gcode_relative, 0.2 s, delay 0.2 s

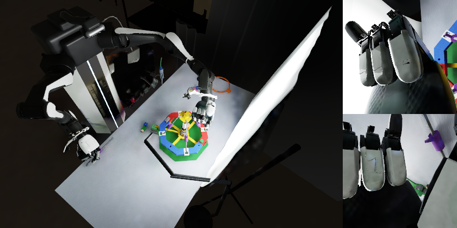R 213 -344 43, -8 -5 -100, -99 -11 8, 72, tips 37 115 70, 38 19 77, 23 74 8, 39 72 -5, 53 72 -17. L 643 98 369, 77 -44 47, 25 -47 -85, 40, tips 29 -105 73, 31 -40 76, 20 -74 9, 32 -73 -5, 47 -73 -20. Camera 792 -290 1024, -36 40 -84, 74 67 0

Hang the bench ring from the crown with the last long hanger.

T1 G91 G1 X2.2 Y17.4 Z-1.7 A0.7 B-1.1 C0.4 S37.8
T1 M100 (thumb) 0.5 -5.4 -0.7
T1 M100 (index) 0.4 5.8 -1.2
T2 G91 G1 X0.0 Y0.0 Z0.0 A0.0 B0.0 C0.0 S45.4
